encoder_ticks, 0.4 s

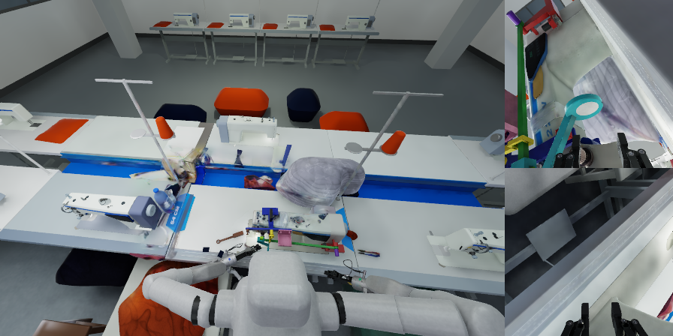R joints 13 122 -82 -128 -54 -11 -28, 155 -315 105, 36 56 -74, 35 66 67, 25. L joints -31 60 93 -99 73 18 40, 305 48 71, 41 -91 0, 46 20 -87, 40. Camera -42 72 1210, 64 0 -77, -1 -100 -1
2195,3439,1117,588,1428,1926,1725,25,1690,2727,3112,924,2882,2256,2504,40

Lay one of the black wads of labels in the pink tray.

2123,3400,1243,682,1539,1921,1869,25,1690,2727,3112,924,2882,2256,2504,41
